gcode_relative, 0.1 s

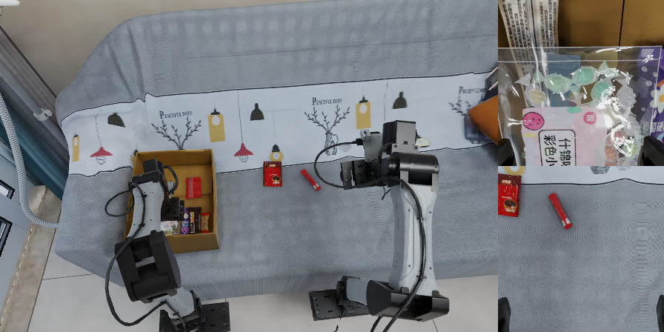R 273 -271 303, 48 1 -88, 2 -100 -1, 98. L 296 305 92, 1 13 -99, 0 -99 -13, 81. Camera -89 48 985, 53 -3 -85, -10 -99 -3

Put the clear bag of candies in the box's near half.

T2 G91 G1 X0.2 Y0.0 Z-1.0 A0.0 B0.2 C-0.2 S76.6
